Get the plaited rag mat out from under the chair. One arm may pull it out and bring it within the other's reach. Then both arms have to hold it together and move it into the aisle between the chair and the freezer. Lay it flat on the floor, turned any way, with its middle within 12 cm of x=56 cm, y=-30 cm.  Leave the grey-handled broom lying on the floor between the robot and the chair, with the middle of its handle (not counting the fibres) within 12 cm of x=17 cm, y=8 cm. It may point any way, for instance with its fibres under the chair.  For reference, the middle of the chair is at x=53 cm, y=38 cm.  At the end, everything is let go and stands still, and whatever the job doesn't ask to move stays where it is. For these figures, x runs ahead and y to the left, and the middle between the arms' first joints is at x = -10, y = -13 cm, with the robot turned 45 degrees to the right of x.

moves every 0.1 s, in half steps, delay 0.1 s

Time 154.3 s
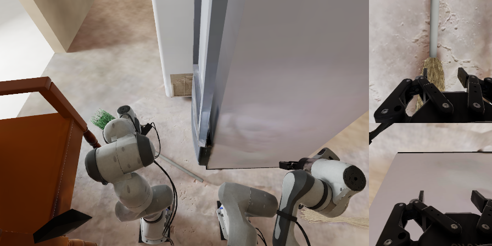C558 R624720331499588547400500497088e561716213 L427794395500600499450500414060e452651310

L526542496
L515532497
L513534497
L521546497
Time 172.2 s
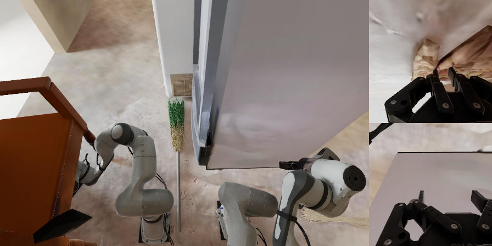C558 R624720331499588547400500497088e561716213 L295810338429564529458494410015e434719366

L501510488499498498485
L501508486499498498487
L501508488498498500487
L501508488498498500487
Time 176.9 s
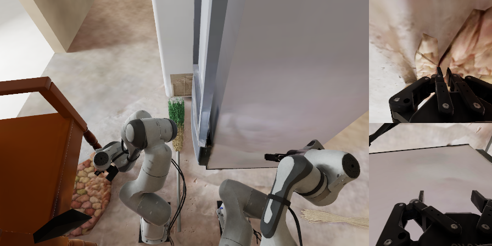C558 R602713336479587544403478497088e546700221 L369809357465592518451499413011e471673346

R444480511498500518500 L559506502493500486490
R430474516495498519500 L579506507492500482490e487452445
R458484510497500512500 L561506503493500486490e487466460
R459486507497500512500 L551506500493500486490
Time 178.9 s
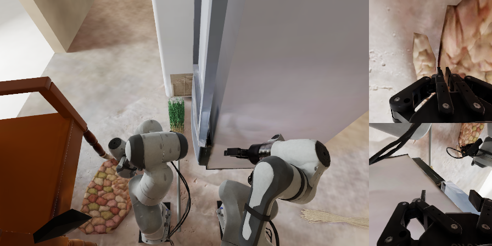C558 R550692328451581534414450495081e542707220 L414809356499600499424498435009e482658320

R464486462498496493491e481514504 L550504522497514495491
R453474449498496489493 L563502536497516495491
R469484468499500494500 L546502523497508495491
R475490469498498493495 L535502527
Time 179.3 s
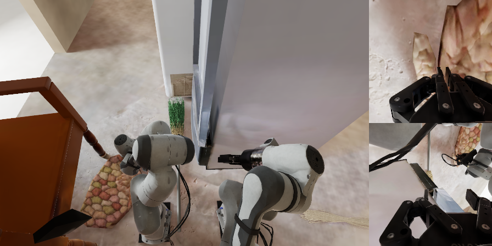C558 R542689319455583532411455493072e541711219 L422809362500600497419498441009e487659319

R471486460498496491495 L534502539500502498491
R458476443499496485494 L546502556
R472486462500498492500 L533502535e528514505
R477490470498498491494 L527502531e529516507
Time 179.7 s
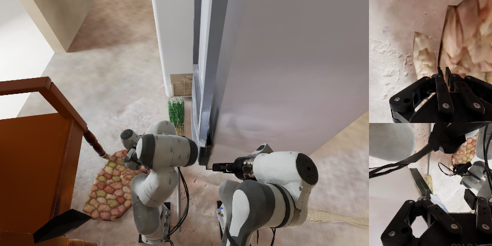C558 R537686311460586531408461491067e541714219 L428809369500600498418498442009e490661319

R470486462496496491494e495498503 L531500542502498499491
R462476445499496487500 L540500557
R472484462500498492500 L526502535
R481492477498498493495 L519502523500498500491
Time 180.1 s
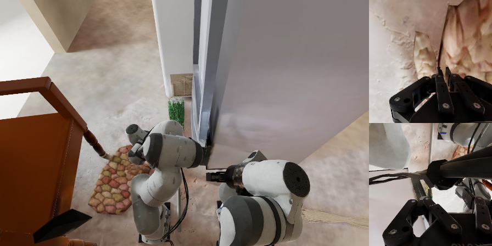C558 R530682301466589529406468488061e541715218 L433809379499600499419499441009e495664320

R480494479498498493495 L519502525
R479488476499498494500 L523500530
R482490479499498496500 L517502523
R487496487 L513502515
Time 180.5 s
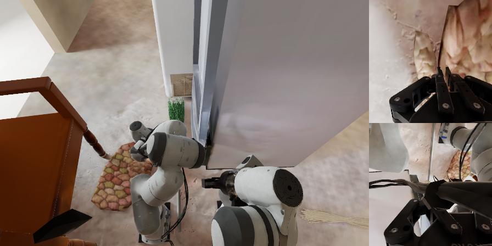C558 R527681297469591529405471487056e541715218 L436809383498600500419499441009e497665321

R488496489499500496500 L511502513500498498491
R490494489 L512500511
R490496489499500496500 L511500513
R492496492e513492497 L511500513
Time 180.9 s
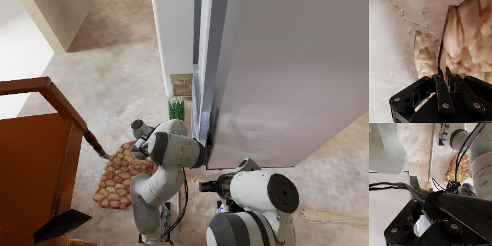C558 R526680294471591528404474487056e541715218 L438809386499600500420499440009e498666322

R490496491497498497500e515492496 L512502511
R493496494 L509502506
R496498499 L505502503
R497500503
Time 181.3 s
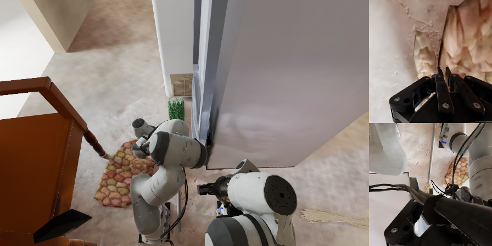C558 R524679292472592527404475486056e543714218 L439809387499600500420499440009e498667322

R497500505
hold
hold
hold
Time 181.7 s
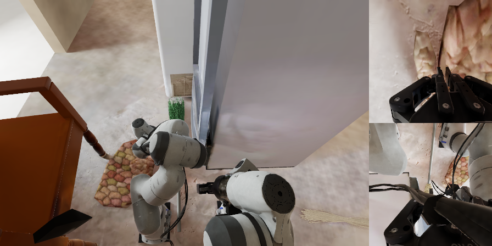C558 R524679292472592527404475486056e543714218 L439809388499600500420499440009e498666322

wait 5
Le476484498
Le449470498
Le427460497
Le423462494
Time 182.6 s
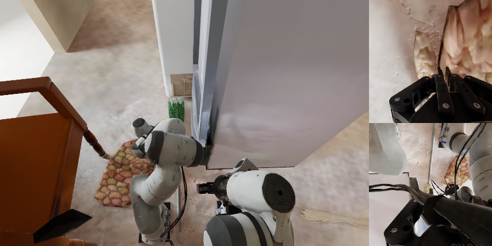C558 R524679293472592527404475486056e543713218 L439809388500600500420500440009e491663322

Le430470493
Le430474493
Le426474490
Le422478489
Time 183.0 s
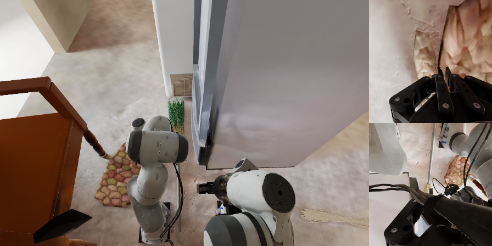C558 R524679293472592527404475486056e543713218 L439809388500600500420499440009e477658321

Le423482487
Le425486486
hold
hold
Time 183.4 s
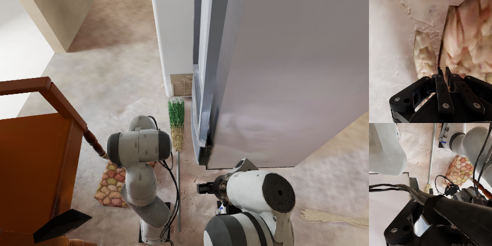C558 R524679293472592527404475486056e543713218 L439809388500600499420500440009e465655320

hold
hold
hold
L498498500501498502491e499500498
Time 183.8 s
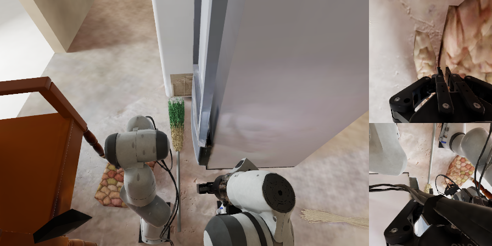C558 R524679293472592527404475486056e543713218 L439809388499600500420499440009e464655320

L492498506501494502491e498500501
L486498515500488502491e494502509
L477498525499484504491e488506516
L474500533499480506491e487508521
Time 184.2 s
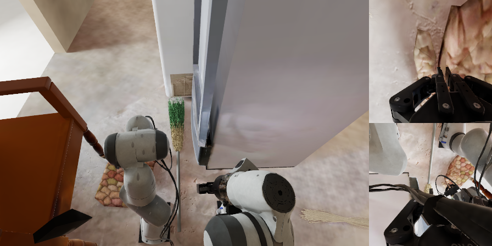C558 R524679293472592527404475486056e543713218 L438809389498600500424499435009e463655321

L473502535499476506491e484510523
L470502538499472506491e479512526
L465502541501470506491e473512526
L463502540501468506491e467514525
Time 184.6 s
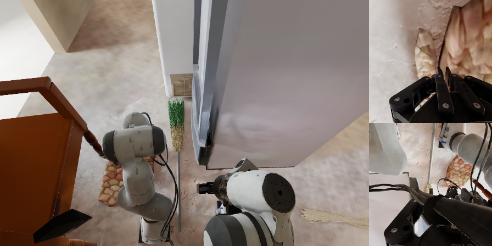C558 R524679293472592527404475486056e543713218 L432809396494600499438496422009e459657325

L465502541501468504491e464514522
L463500542501468504491e460514521
L465498543503468503491e457514516
L465496541505470503491e456512512
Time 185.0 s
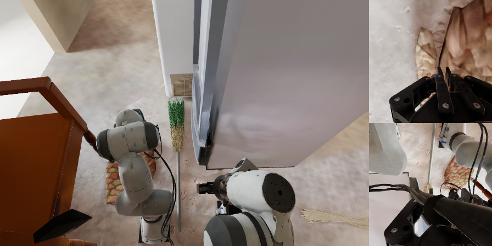C558 R524679293472592527404475486056e543713218 L425809404492600498459495409009e452659329

L466494537505472503491e459510507
L469492534505476503491e464510506
L474492529506480501491e468508503
L480492524504484501491e475506500
